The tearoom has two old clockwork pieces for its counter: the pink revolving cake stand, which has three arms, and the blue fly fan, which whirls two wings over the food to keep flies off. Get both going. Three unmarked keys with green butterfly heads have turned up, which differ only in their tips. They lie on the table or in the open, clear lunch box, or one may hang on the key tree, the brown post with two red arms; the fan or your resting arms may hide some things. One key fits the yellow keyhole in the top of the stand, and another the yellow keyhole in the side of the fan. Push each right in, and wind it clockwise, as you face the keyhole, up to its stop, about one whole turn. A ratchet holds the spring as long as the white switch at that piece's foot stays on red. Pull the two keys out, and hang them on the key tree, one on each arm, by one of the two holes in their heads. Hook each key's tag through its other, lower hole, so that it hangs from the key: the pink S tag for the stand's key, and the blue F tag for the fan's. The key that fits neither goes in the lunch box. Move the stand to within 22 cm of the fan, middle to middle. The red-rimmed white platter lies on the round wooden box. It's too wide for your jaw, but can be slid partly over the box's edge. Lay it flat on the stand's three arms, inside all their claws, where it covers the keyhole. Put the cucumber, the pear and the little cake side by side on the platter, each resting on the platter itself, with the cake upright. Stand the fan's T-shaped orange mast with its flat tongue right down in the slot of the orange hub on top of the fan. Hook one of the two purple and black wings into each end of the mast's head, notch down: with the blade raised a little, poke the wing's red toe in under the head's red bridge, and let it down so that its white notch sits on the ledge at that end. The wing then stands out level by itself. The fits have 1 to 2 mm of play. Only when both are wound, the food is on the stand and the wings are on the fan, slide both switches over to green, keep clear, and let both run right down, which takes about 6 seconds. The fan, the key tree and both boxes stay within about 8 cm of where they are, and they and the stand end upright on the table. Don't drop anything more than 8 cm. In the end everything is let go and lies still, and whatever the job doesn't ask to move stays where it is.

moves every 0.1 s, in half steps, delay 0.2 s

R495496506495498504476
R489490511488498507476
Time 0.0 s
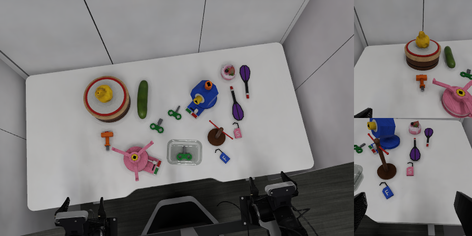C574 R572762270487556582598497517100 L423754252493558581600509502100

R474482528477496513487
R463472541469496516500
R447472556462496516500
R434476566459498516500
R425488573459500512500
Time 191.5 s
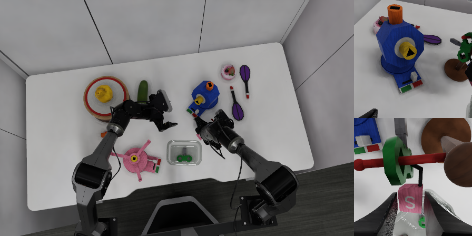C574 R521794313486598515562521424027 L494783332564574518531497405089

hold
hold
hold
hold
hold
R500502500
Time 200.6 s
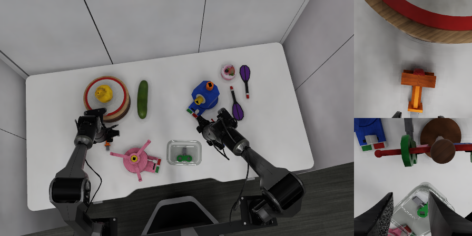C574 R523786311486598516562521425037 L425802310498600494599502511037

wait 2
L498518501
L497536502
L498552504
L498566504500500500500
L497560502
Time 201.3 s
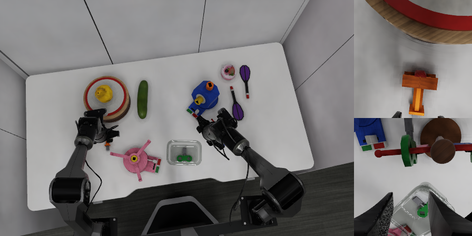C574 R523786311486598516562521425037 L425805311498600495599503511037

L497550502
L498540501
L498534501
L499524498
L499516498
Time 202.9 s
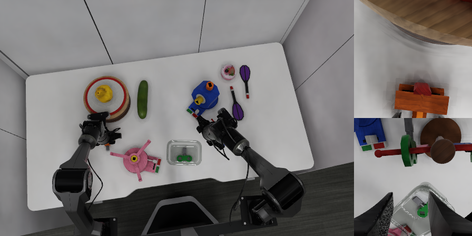C574 R523786311486598516562521425037 L424815311498600496599503511037

L499506498
L499504498
L499504498
L499504498
L499506498
L499504498
L499504498
L499504498
L499504498
L500504500500502500463
L500504500500502500463
L500502500500502500478
L499502498500500500487
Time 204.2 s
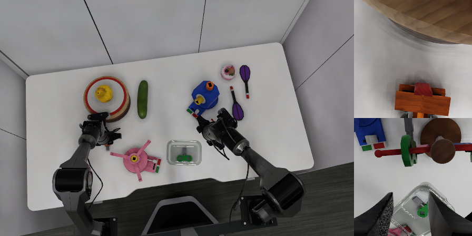C574 R523786311486598516562521425037 L424816311498600496599503511014

L500502500500500500487
L502502499500502500487
L500488497
L500474497
L500468497
L502464499
L500472500
L500478503
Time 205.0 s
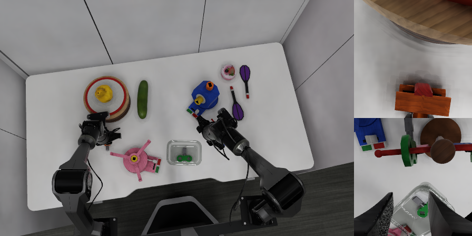C574 R523786311486598516562521425037 L424813311498600495599503511014

L499484506
L499486506
L500486507
L501486504
L501486504
L501488504
L501488504
L501488504
L501488504
L501488504
L501488504
L501490504
L501492504
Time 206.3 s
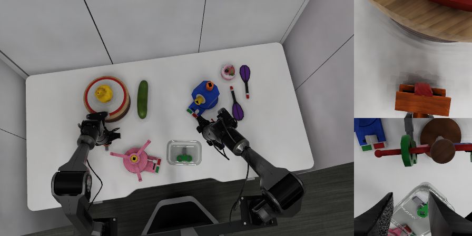C574 R523786311486598516562521425037 L424812311498600495599503511014

L500496503
hold
hold
hold
R490484503502500506540 L502478503502498503490
R479468506504500512540 L505458506508498507490
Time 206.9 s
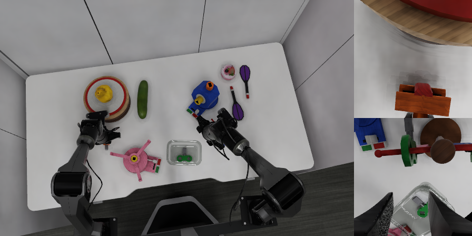C574 R523786311486598516562521425037 L424811311498600496599503510014

R471434525516490518539 L508416517520498513490
R469408542529480521520 L514386525528498516490
R488390570549462511508 L517364548540498520490
R509384591563450500500 L517358568551500521490
R532388607574442481500 L523374599559504518490
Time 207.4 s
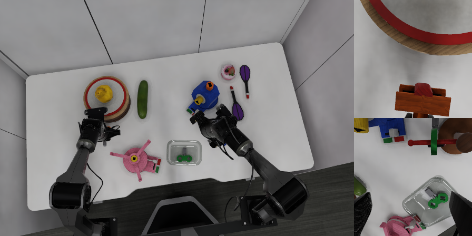C574 R518773316475593525567535435089 L425794315489599510599510510014

R549392613579438465500 L531390622564508514490
R559406606573442454500 L544414643565514506490
R563418598567450449500 L554432653564520501490
R556434580553462451500 L568452657560524497490
R551444567544470456500 L578466657556526495490
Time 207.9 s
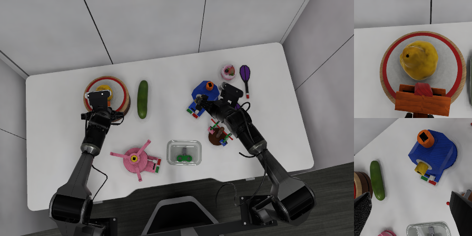C574 R528753337476579557593536490089 L432771342483583553599515508014

R541458550533480467500 L591470652557528489490
R530470540525488476500 L602470646556530485490
R518480527516494488500 L619468633556534477490
R510486520511498494500 L633464620555536473490
R505490514508498497500 L648460598552542470490
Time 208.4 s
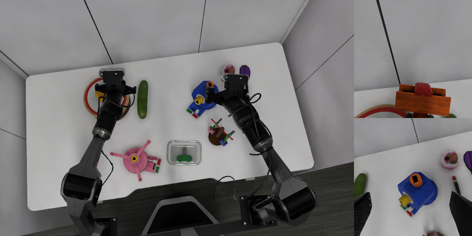C574 R534748344482572567598519506089 L447766369498561579599509496014

R504490512507500500500 L661456578550546467490
R504490512507500500500 L671454548544552466490
R504492512507500500500 L678452525542556466490
R504492512506500498500 L680456495534560466490
R504492512 L680460475530564470490
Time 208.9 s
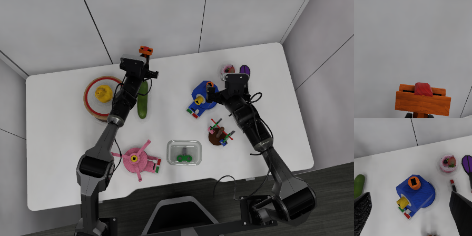C574 R534748345482572567598518507089 L476759385533530590594495467014

R506494511 L678474449523566477490
R505494509 L673484433519568483490
R505494509 L661498414517568489490
R505494509 L651510404514568495490
R505494509 L627520405512560499490
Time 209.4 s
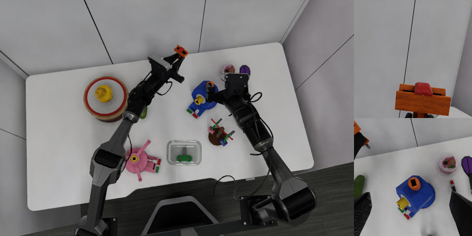C574 R534747345482572567598518507089 L509755377570508571571493430014

R503494510 L606526411508554501490
R505494509 L577530426506542501490
R502494509 L558530438503534500490
R502494509 L535530460499522498490
R502494509 L522530476499514498490
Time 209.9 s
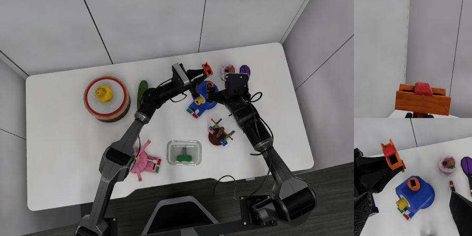C574 R534747345483572568598517507089 L529759362589505544544500410014

R502496509 L512520486498508497490
R502496509 L510510490498506497490
R502496509 L508502491
R502496509 L508500491
R502496509 L508500491
